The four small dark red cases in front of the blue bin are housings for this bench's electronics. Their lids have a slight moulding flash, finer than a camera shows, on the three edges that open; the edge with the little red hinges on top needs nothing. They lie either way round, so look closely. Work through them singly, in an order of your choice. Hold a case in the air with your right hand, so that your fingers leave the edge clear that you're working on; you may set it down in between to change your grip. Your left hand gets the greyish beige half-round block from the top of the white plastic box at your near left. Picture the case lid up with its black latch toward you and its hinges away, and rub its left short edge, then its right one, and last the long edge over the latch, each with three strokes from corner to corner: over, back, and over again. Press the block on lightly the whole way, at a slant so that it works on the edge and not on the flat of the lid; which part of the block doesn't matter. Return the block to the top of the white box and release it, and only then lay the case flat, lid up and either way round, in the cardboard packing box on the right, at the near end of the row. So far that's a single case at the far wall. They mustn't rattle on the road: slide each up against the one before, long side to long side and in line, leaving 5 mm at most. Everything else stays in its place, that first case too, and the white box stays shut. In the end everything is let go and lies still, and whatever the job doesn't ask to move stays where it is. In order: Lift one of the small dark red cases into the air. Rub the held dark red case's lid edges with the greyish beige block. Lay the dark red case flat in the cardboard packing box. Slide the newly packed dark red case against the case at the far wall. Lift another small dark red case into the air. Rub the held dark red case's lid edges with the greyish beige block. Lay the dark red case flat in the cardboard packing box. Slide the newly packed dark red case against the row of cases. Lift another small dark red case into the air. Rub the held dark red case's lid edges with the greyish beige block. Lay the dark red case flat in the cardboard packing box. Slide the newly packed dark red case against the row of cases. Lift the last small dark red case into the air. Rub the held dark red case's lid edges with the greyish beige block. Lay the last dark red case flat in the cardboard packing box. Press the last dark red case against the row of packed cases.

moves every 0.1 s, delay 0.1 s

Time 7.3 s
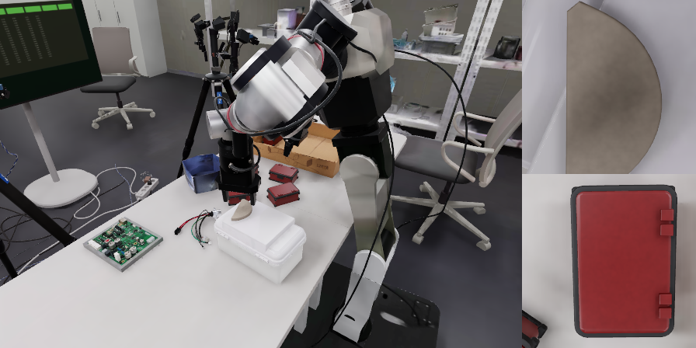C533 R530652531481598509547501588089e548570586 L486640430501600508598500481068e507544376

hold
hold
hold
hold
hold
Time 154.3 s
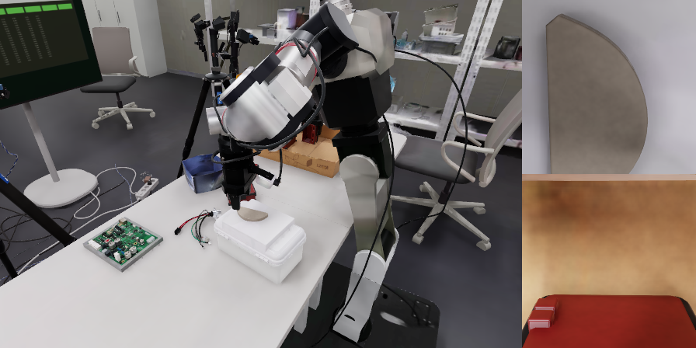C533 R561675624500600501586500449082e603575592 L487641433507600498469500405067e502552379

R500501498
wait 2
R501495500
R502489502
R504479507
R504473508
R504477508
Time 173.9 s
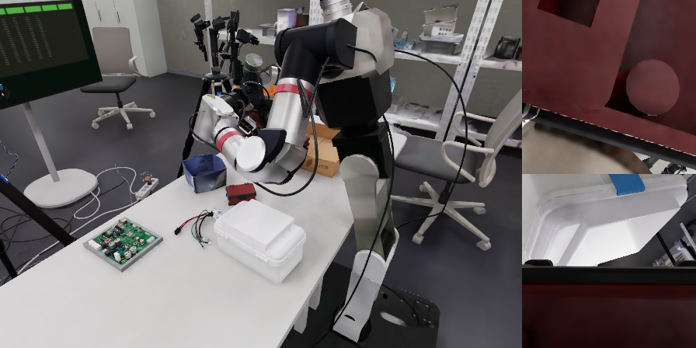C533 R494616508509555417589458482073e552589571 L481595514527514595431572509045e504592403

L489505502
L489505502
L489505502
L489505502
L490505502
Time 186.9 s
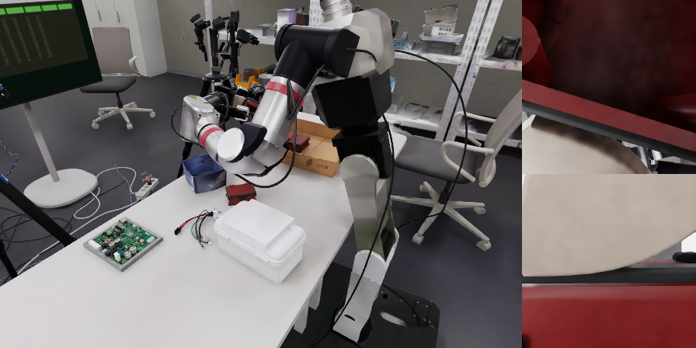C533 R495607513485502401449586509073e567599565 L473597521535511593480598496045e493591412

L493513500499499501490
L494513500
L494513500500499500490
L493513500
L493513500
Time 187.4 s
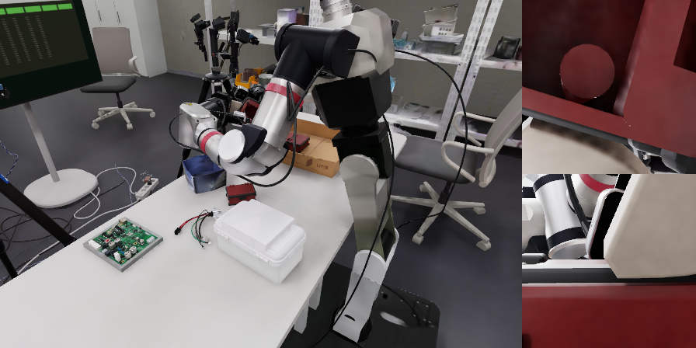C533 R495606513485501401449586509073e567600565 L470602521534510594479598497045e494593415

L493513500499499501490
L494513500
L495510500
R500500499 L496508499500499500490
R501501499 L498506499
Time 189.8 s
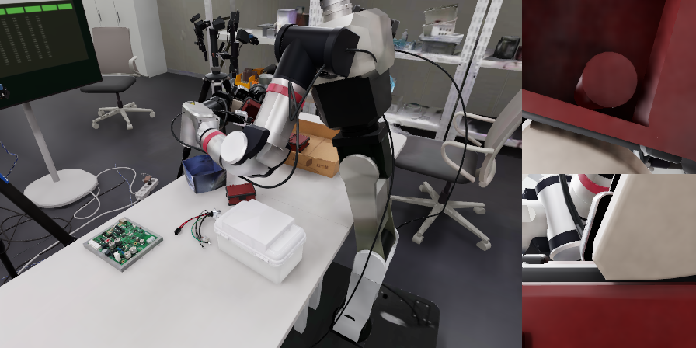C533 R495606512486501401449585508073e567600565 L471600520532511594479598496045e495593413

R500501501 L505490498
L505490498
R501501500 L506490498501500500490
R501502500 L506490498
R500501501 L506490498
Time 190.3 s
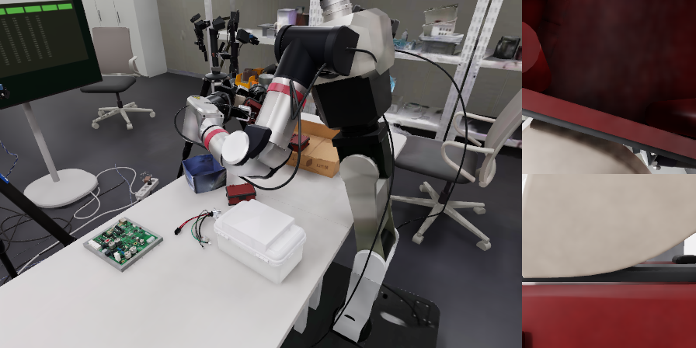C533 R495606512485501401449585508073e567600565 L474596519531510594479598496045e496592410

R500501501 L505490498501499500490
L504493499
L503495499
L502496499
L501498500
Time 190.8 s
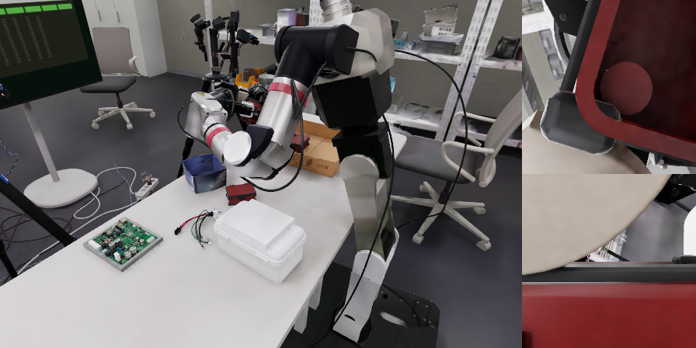C533 R495606512485501401449585508073e567600565 L476592519530510595479598497045e497591408

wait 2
L499500500
L498502500
L497505501
L495508502499501500490
R500498499 L494510502
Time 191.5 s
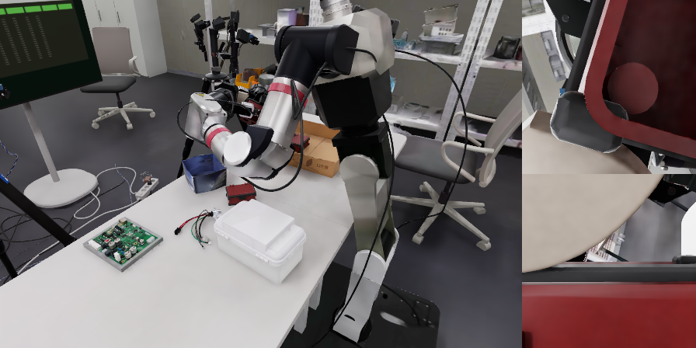C533 R495607513485502401449586509073e568600565 L476593519531509595480598497045e497592409

R500498499 L494510502
R500498499 L494510502
L494510501
L494510501
L494510501
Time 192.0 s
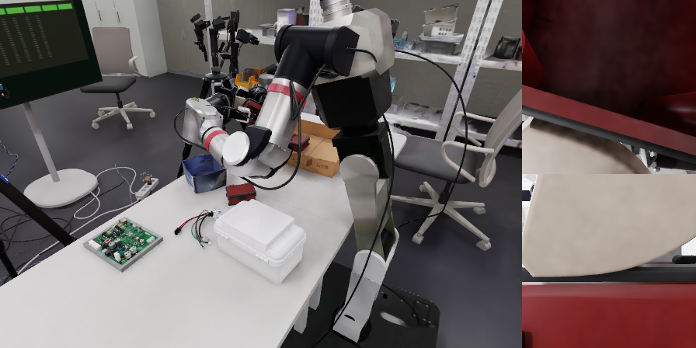C533 R495607513485502401449586509073e568600565 L473598520532510594479598497045e496593411

L494510501
L494510501
L494510501
L494511501
L494511501
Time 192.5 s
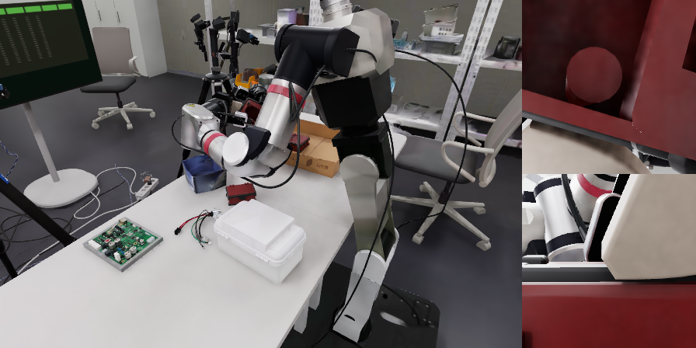C533 R495607512485501401449586509073e567600565 L470602520532510594479598497045e496594414

L494510501
L494510501
R501501500 L494511501
L495509500
L497506500
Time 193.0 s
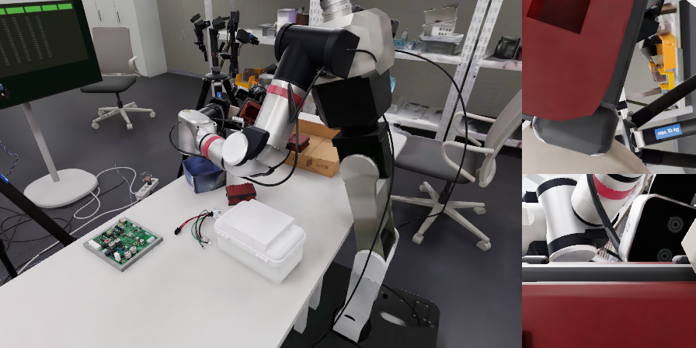C533 R495607512485501401449586509073e567600565 L468607521532510594480598497045e495595417

L498504500
L498503500
L499502500
hold
hold
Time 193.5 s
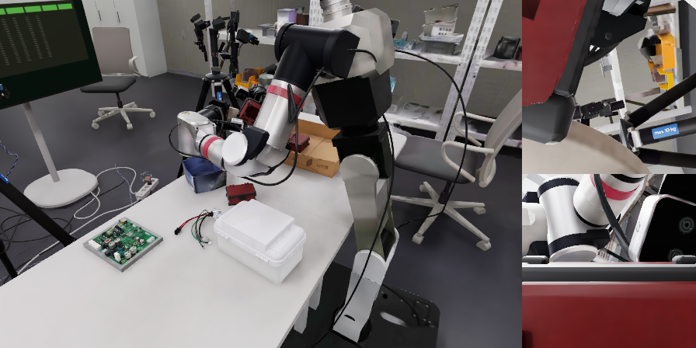C533 R495607512485501401449586509073e568600565 L468608521532510594480598497045e495595417

hold
L495499499
L491497498
R502507499502500492490 L484492497
R504513498504501484490 L477488496
R508524497507503472490 L480490496
R511532496509504463490 L486493497
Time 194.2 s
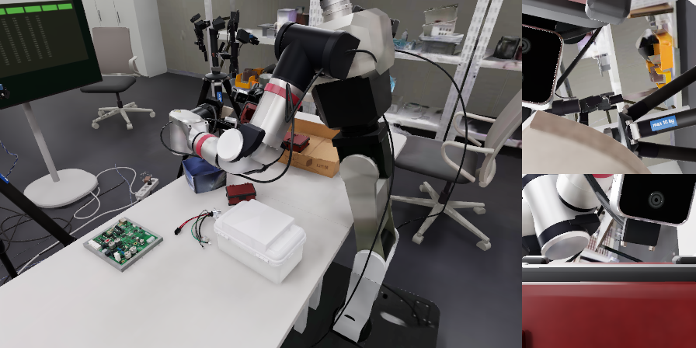C533 R496610512484508402465593513073e569599566 L462606519532511594479598496045e492593418

R514538494510507457490 L494499494499499503490
R514541494511511454490 L498502490497498506490
R516543494511514455490 L500507483495498510490
R515543494511516457490 L501510478494497512490
R516543494510519460490 L502515471492497515490
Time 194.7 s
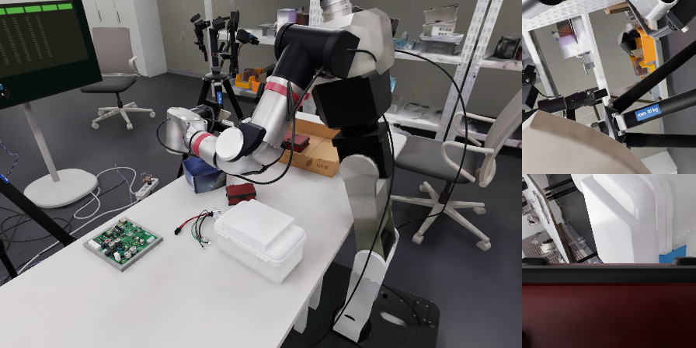C533 R502630509484540410547584528073e576598571 L460608514528520594469595490045e492591412

R515542494510520462490 L503517466490499518490
R516542494508522465490 L503520460488500521490
R514541494508524468490 L504523456486502523490
R516541494506525470490 L504523456486504522490
R514539493505525473490 L504521458487506521490
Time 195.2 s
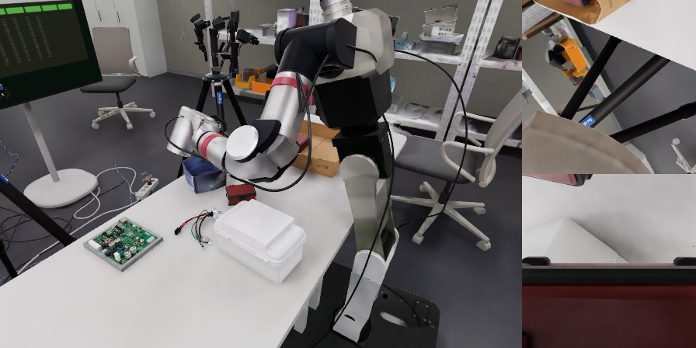C533 R509652507484564425595530505073e581600569 L463620494517548586437573472045e500584397

R513538494504520479490 L504518464489506518490
R510536495502516485490 L503515469491506515490
R507531497501511490490 L502511476494506512490
R505525498501505495490 L501508481495505509490
R503516499501502498490 L500505488497503506490
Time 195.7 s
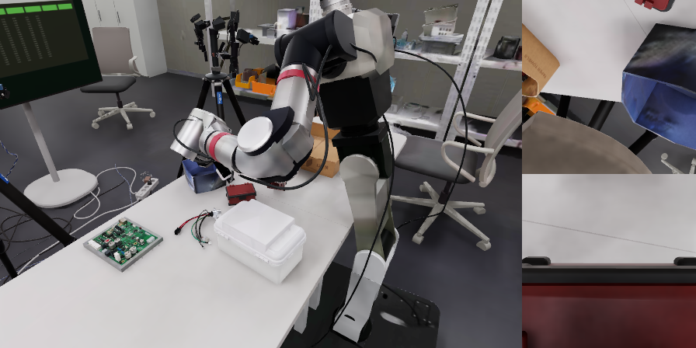C533 R514668505483573433597502477073e585603562 L465628478510565575418548469045e506577388

R503510499 L499502493498502504490
R502505500 L499500498
R501503500 L499498500
R501502500 L499498501
L498498501
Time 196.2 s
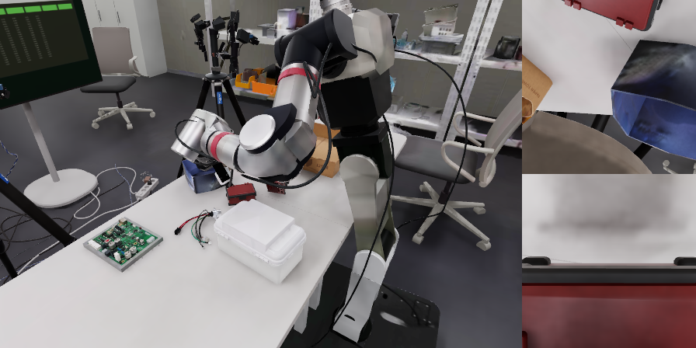C533 R514672505483573434597501475073e584604560 L466630474509569572414542471045e507575386

L498498501
L498498501
L498498501
L499498501
hold
R500501500
R500502500
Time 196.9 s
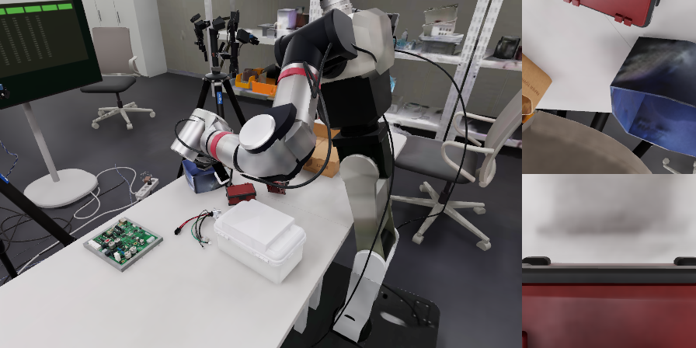C533 R514673505483574434597500475073e584604560 L465630474509569572414541471045e507575386

R500502499
R500503499
R500503500
R500502501
R500502500
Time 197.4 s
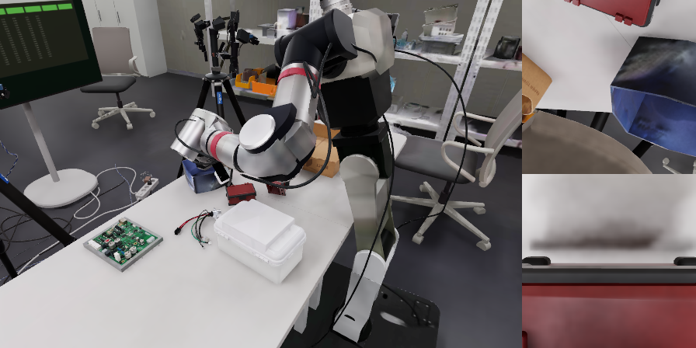C533 R515674505483574434597500475073e584604560 L465630474509569572414541471045e507575386

R500503500
R500503500
R500500500
R500500500
hold
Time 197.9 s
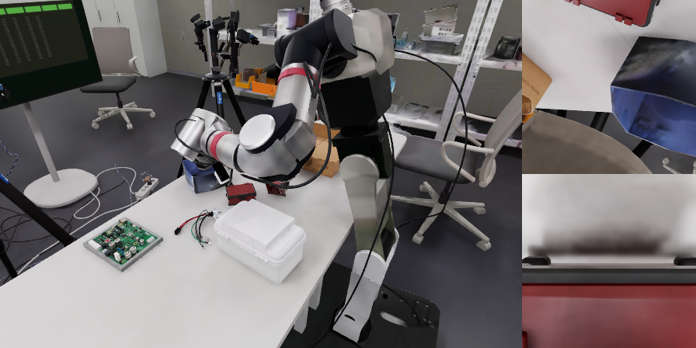C533 R514675505483573434597500475073e584604559 L465630474509569572414541471045e507575386

hold
R501501501500500500508
R501501502
R501501504501500499500
R502502507
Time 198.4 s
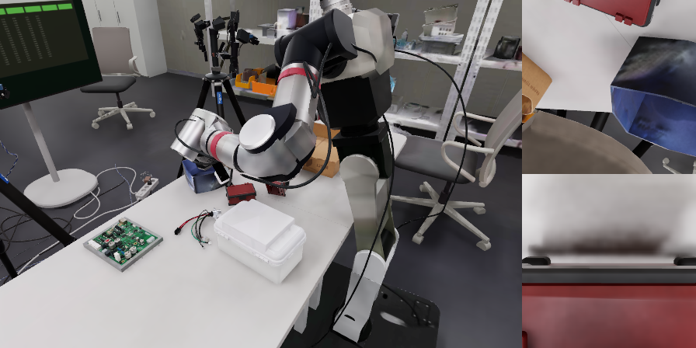C533 R514675505483573434597500475073e584604559 L465630474509569572414541471045e507575386

R503503510
R503504511502500499500
R504505512503500499500
R504505513503500499500
R504506513503500499500
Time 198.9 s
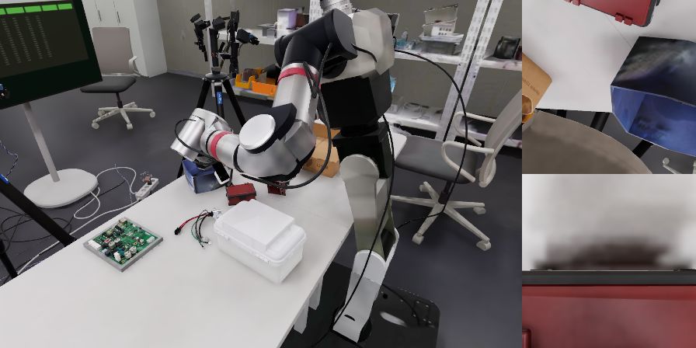C533 R515675508484575436597500475073e584604561 L465630474509569572414541471045e507575386

R504506512
R504506511503500499500
R504506510503501499500
R503505508
R503505507
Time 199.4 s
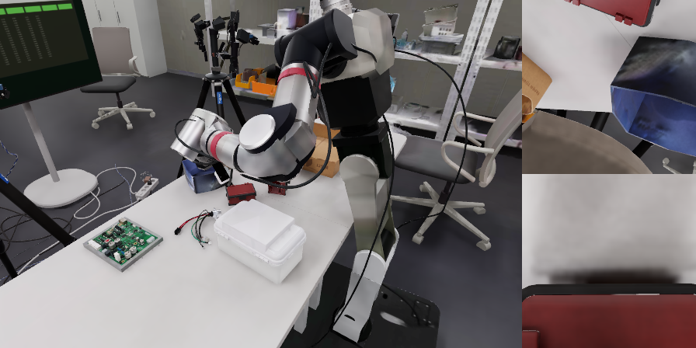C533 R516677512484577438597500475073e585603562 L465630474509569572414541471045e507575386

R503504505501500499515
R502502503501500499515
R501501501500500499509
hold
R501500501501500500500
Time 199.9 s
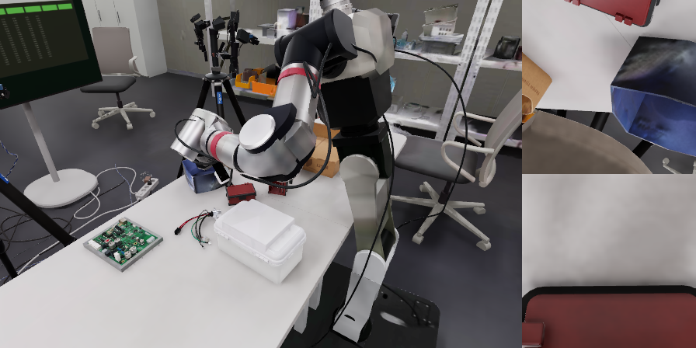C533 R516678514484578439597500475087e585603562 L465630474509569572414541471045e507575386

R500499500503500499500
R500496499510500497500
R500492498516499496500
R498491495524499494500
R497492494531499492500
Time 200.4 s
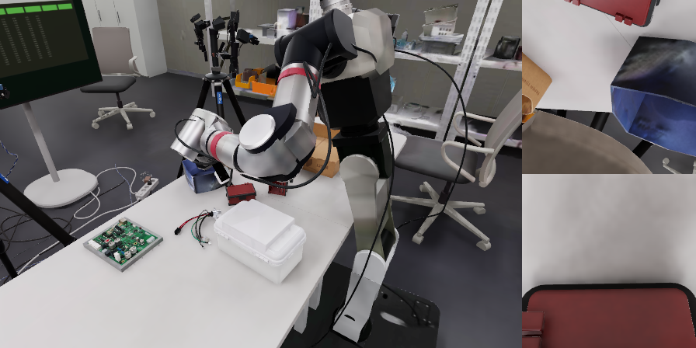C533 R517677514490589456597498474087e583603561 L465630474509569572414541471045e507575386

R495494492529498494500
R496498495525499495500
R498501497517500496500
R498501497510500497500e480497493
R499502500505500499500e487497501
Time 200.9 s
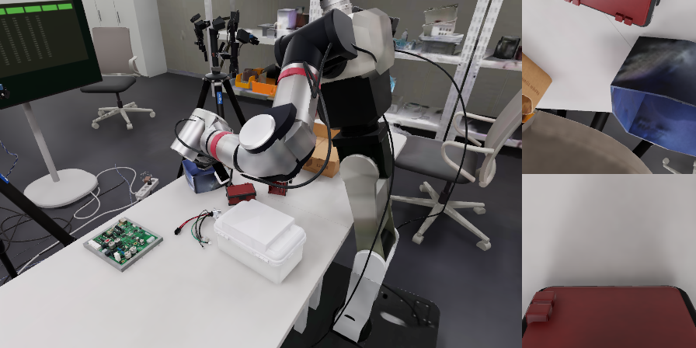C533 R516676512500600497597500474087e570605551 L465630474509569572414541471045e507575386

hold
hold
hold
hold
R500501502
R500502502
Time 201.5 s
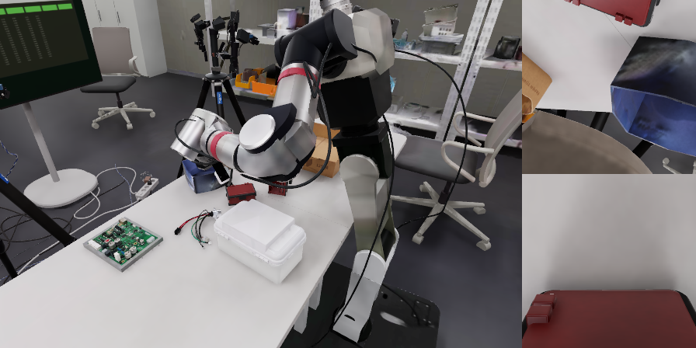C533 R516676512500600500597500475087e567605551 L465630474509569572414541471045e507575386

R500502501
R500502501e494497506
R500503501e493496507
R500502503
R500500500
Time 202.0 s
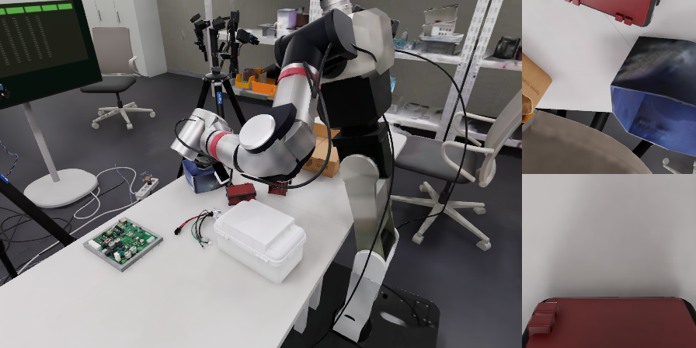C533 R516677512500600500597500475087e566604553 L465630474509569572414541471045e507575386

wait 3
R500501500
R500502500
R500502500500500500460
R500502500500500500460
R500502500500500500460
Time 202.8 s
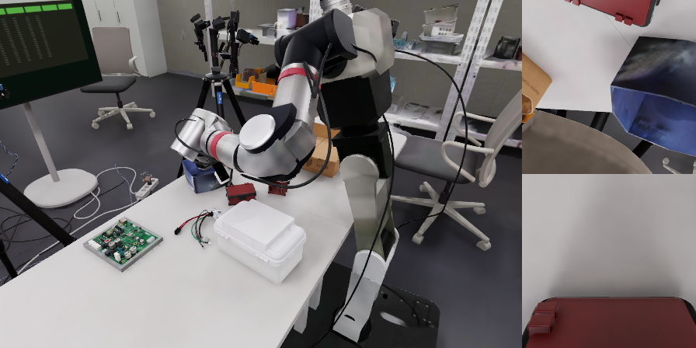C533 R516677512500600500597500475073e566604553 L465630474509569572414541471045e507575386

R501501501500500500460
R501501501500500500460
R500501501500500500460
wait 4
R501495501
R501489501
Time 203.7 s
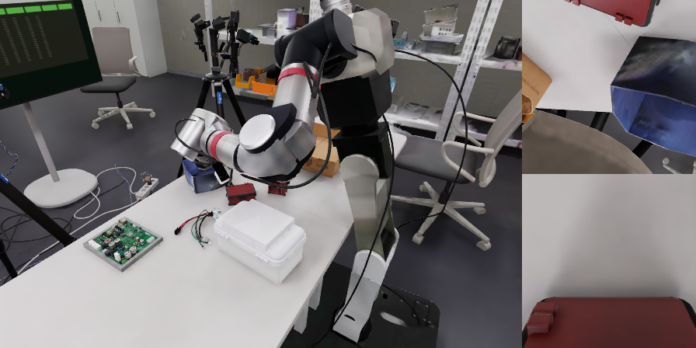C533 R516677513500600500597500475072e565603554 L465630474509569572414541471045e507575386

R497474499499501501490
R494461499498502502490
R483457500495507506490e492492516
R474458501493511509490e491491517
R460458502489516513490 L500502503
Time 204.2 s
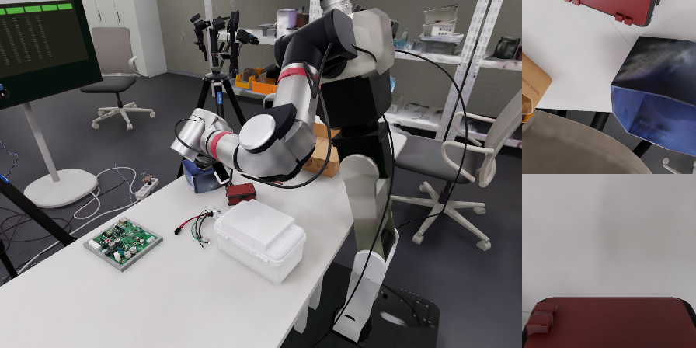C533 R512661513495600496594504467072e564602558 L465630474509569572414541471045e507575386

R452458501485521515490 L499503506
R447456502481524516490 L499504509501500499490
R445454501479524517490 L498505512
R443453501476522516490e498499500 L498507516
R444453501475521515490e495499499 L497508519
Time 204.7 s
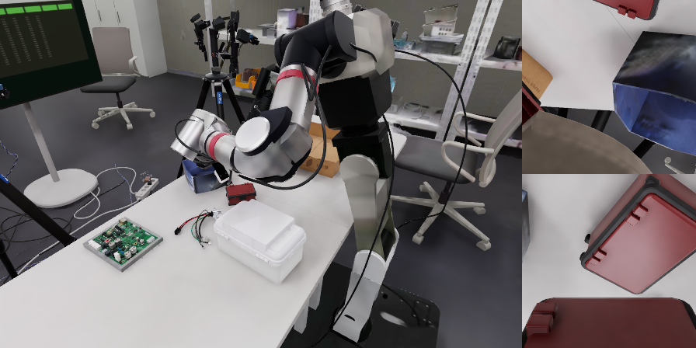C533 R485638513462588473571510430072e564601559 L464631479509568572414542471045e505577389

R446455504475519514490 L497507519
R448457501475516514490 L496506518
R459467502479513510490 L494503516
R470474501483509507490e492495503 L492500515
R482484501490505504490e494493512 L491497512
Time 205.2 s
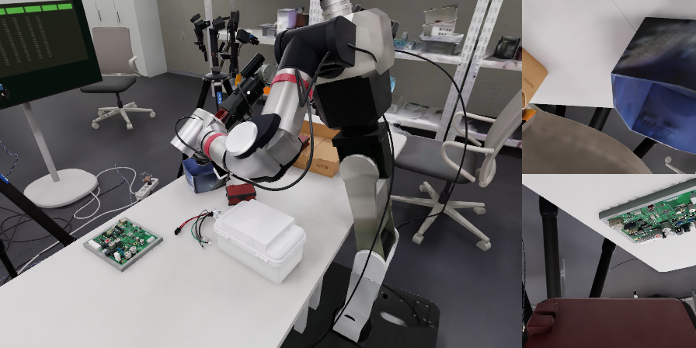C533 R459617513434561457547488412072e560601556 L462633488509568573414542471045e500582395

R491492501496501503490 L490496510
R497498499 L493497506
L496498504
Re499495510
Re499495510
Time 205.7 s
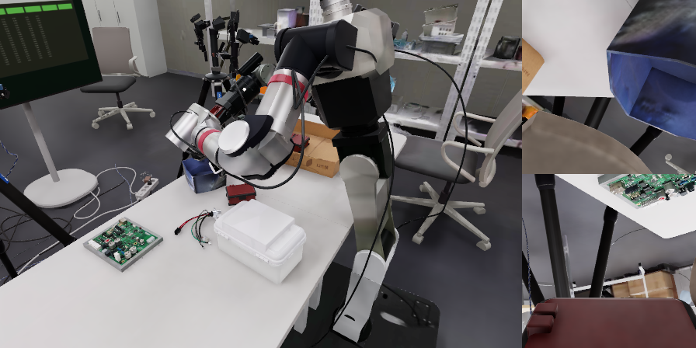C533 R456614513431556454545484412072e559599559 L458631492509568573414542471045e496582398

L500502498
L500502499
hold
hold
L499500501
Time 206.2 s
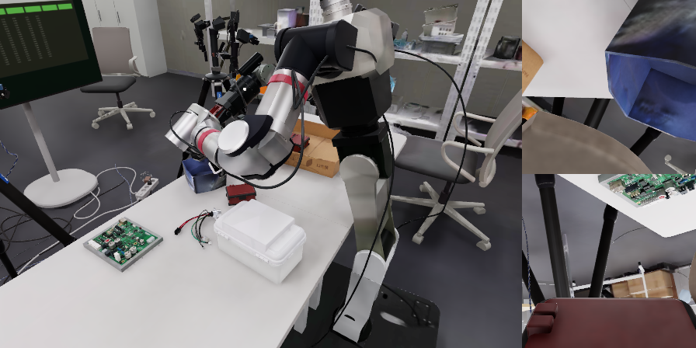C533 R456614513431556454545484412072e558598560 L458632492509568573414542471045e496582398

L499501502499499500490
L499501503
L499500504500500501490
L498499503
L499498502
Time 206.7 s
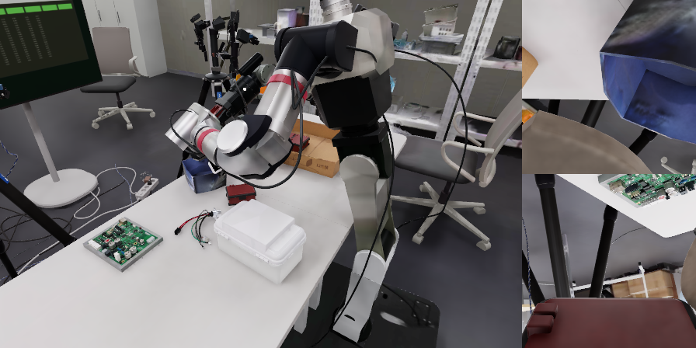C533 R456614513431556454545484412072e559598561 L457632493508569572414541470045e495583399

L498498502
L498498503
L500500500
L500500500
hold
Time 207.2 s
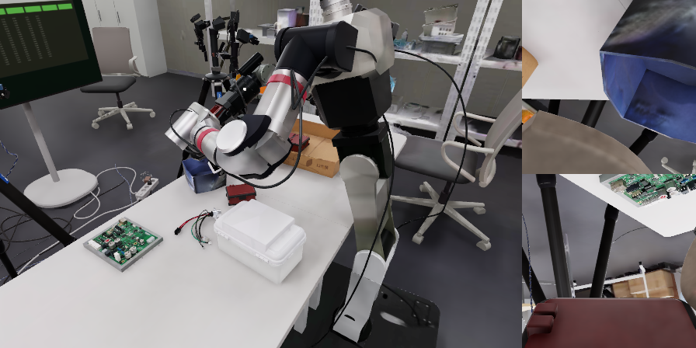C533 R456614513431556454545484412072e559598561 L457632493508569572414541470045e495583399

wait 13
R501500500
hold
L501499501
L502498502
L505496503
R501501499 L507494504
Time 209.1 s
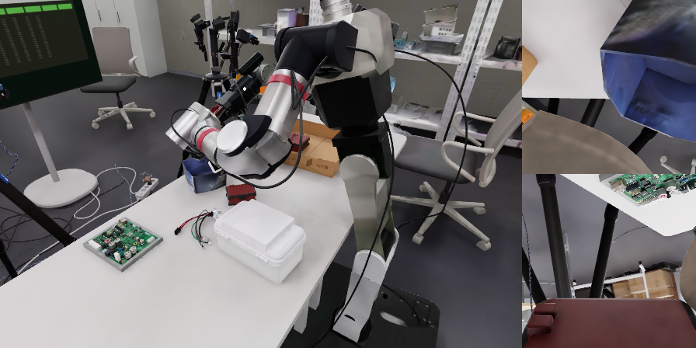C533 R456614513430556455545484412072e559598561 L458632493508569572414541470045e495583399

L508494504
L508494504
L508494504
R501501499 L508493504
L508493505
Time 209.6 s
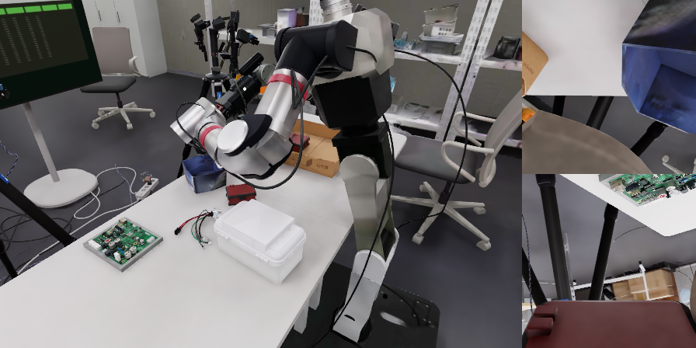C533 R456614513430556454545484412072e559598561 L461629496508569572414541470045e495582398

L508494505
L508494505
L508493505
L508493506
L508493506
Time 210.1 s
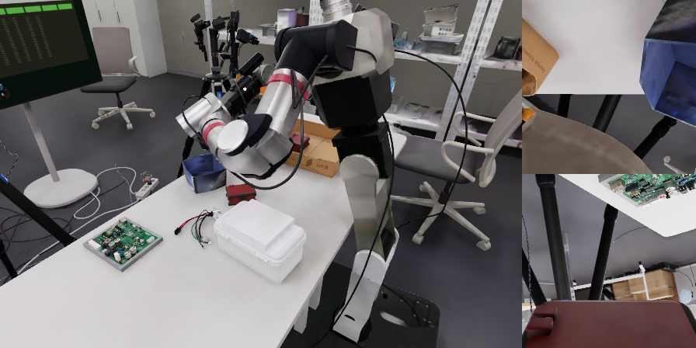C533 R456614513431556454545484412072e559598561 L465626498508569572414541470045e495582398

R500500500 L508493506
R499500501 L507493506
L507493506
L508493506
L508493506
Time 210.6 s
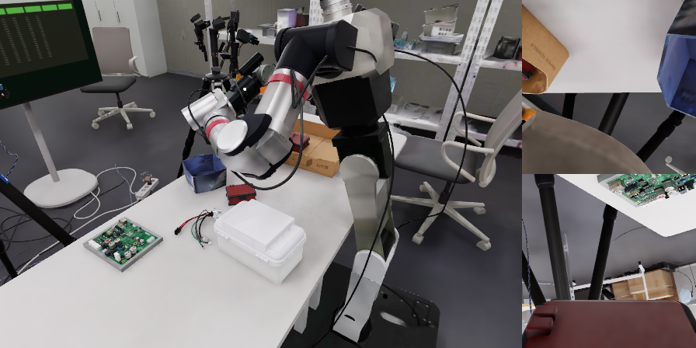C533 R456614513431556454545484412072e559598561 L469623500508569571414541470045e495582398

R500500500 L508493506
L508493506
L508493506
L508493506
L508493506
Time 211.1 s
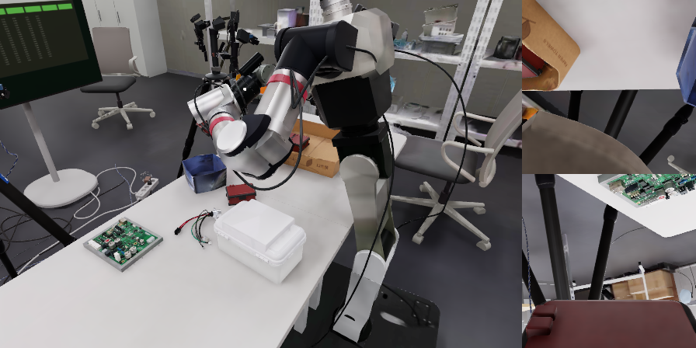C533 R456614513431556454545484412072e559598561 L473620503508569572414541470045e495583399

L505494505
L504496503
L502497502
L501498502
hold
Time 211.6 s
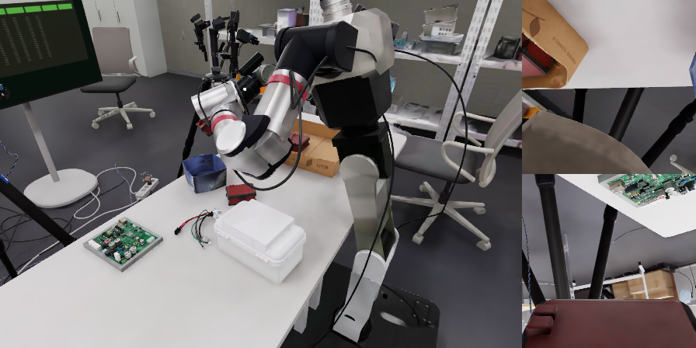C533 R456614513431556454545484412072e559598561 L475618504508569572414541470045e495583399

R499500501
R499499501 L498500500
R499499500 L497501499
R500499501 L494503497
R500500501 L492505496
R499500501 L489507494
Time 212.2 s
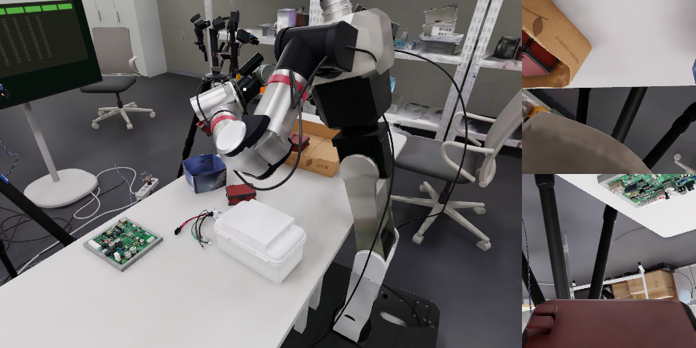C533 R456614513431556454545484412072e559598561 L475618504509568572414542471045e495583399

L488508493
L489508493
L489508493
L489508493
L489508494
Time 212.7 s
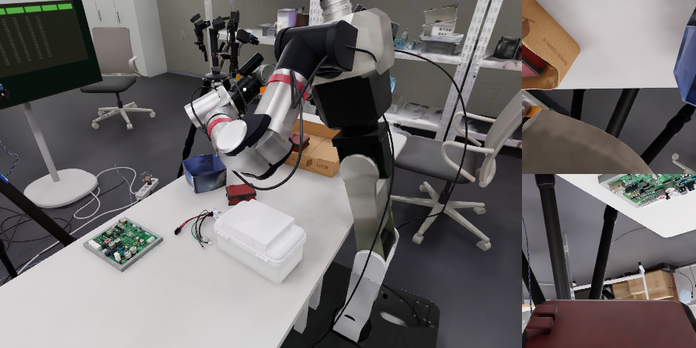C533 R456614513431556454545484412072e559598561 L471621502509568572414542471045e495582398

L490508494
R500500500 L490507493
R501500500 L489507493
L489508493
R500499500 L489508494
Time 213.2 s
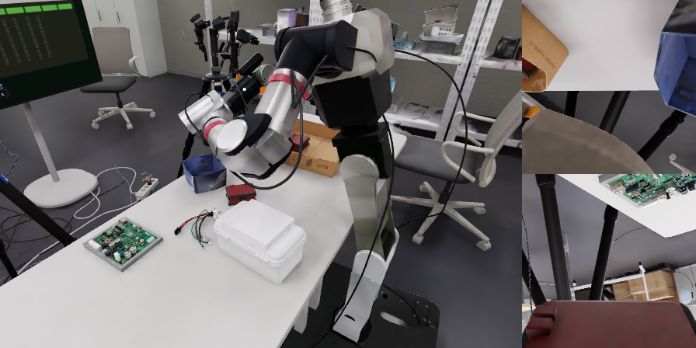C533 R456614513431556454545484412072e559598561 L467624499509568572414542471045e495582398

L490507494
L490507494
L489507494
L489507494
R500500499 L490506494
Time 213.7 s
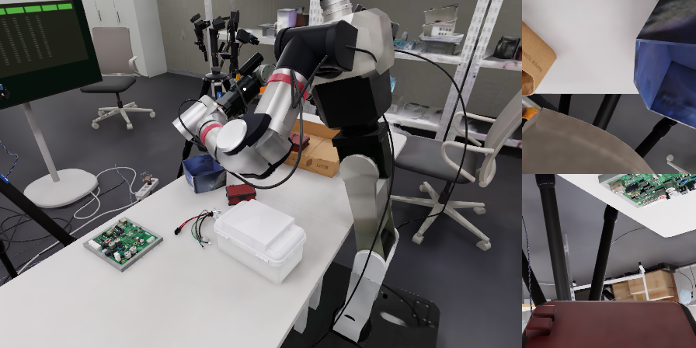C533 R456614513431556454545484412072e559598561 L462628497509569572414542471045e495582398

L490506494
L489507494
L489507494
R501500499 L490506495
L492505496
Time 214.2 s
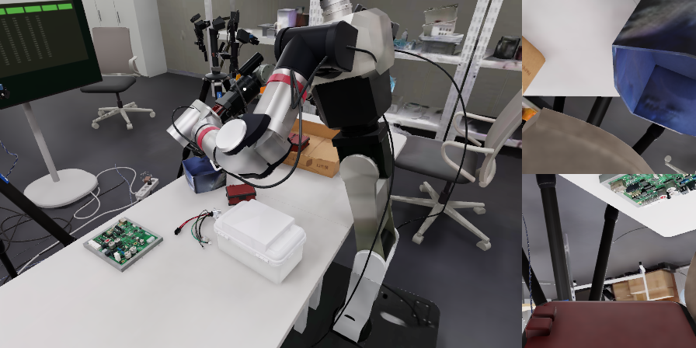C533 R456614513431556455545484412072e559598561 L458631494509569572414542471045e494582399

L493504497
L495502498
L497501498
L498500499
L498500499
L498500499
L497501499
L498501499
R500501500 L498500499
L499499499
L500499500
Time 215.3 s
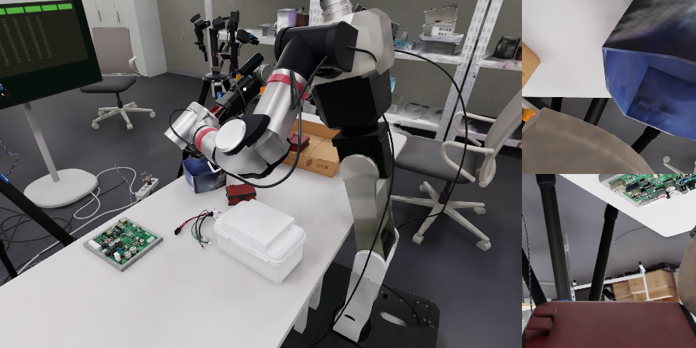C533 R456614513430556455545484412072e559598561 L457632493509569572414542471045e494582399

L503497502
L506494504
L508493505
L508494505
L508494505
